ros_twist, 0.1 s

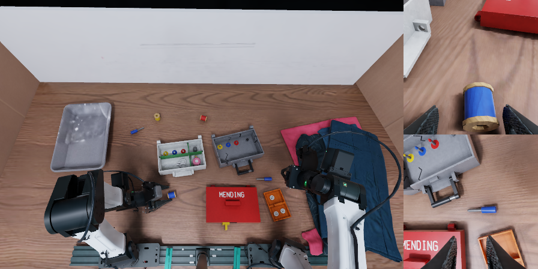R 250 -276 176, 47 23 -85, -6 -95 -29, 22. L 208 140 18, 25 -89 -39, -96 -28 3, 50. Camera 41 18 876, 45 -1 -89, 0 -100 1

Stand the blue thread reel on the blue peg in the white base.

right_twist: {linear: {x: 0.000, y: 0.000, z: 0.000}, angular: {x: 0.00, y: 0.00, z: 0.00}}
right_gripper: {position: 0.022}
left_twist: {linear: {x: 0.004, y: -0.001, z: 0.001}, angular: {x: -0.02, y: -0.03, z: 0.01}}
left_gripper: {position: 0.050}
